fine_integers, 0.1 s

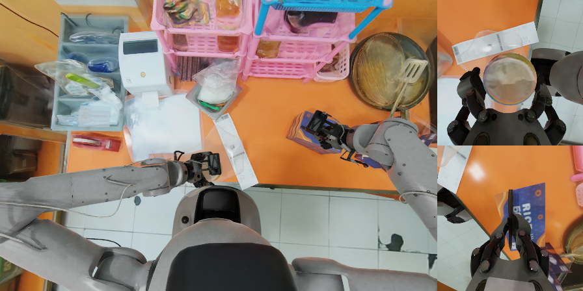R 407 -330 190, 19 32 -93, 87 -50 1, 6. L 273 42 130, 12 -62 -78, -98 -17 -1, 103. Camera 285 13 931, 10 0 -100, 4 -100 0
40657,-33019,18986,-25219,-14622,-4914,623,27251,4195,12994,20075,-16871,7142,10349

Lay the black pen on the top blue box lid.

40705,-33741,17614,-25204,-14552,-4843,0,27142,4411,11037,20145,-16830,7004,9748
